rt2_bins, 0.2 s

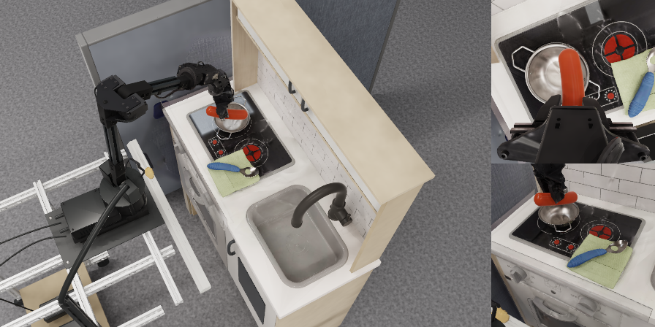R 306 98 169, 13 -2 -99, -33 -94 -2, 26. Camera -11 -675 1336, 22 45 -87, 90 -44 0

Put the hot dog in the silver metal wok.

0 127 136 114 127 132 128 255
